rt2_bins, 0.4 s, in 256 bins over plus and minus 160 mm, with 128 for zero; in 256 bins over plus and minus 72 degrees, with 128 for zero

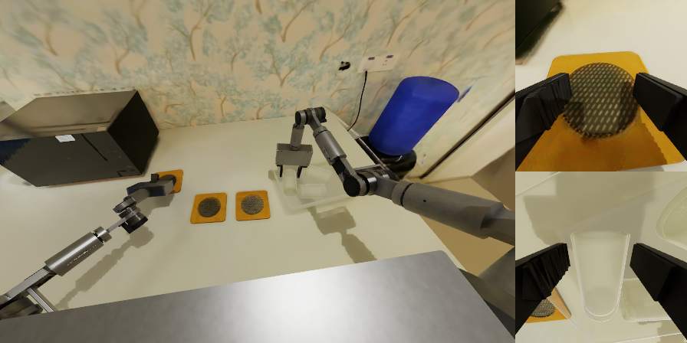R 597 -222 54, 0 0 -100, -22 -98 0, 72. L 663 371 25, 81 -4 -59, -4 -100 0, 72. Base. Head -8 49. Camera 85 -9 683, 65 -8 -75, -13 -99 -1

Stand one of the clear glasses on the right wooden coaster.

0 128 128 115 128 128 128 1 112 124 128 128 127 127 0 128 128 128 128 128
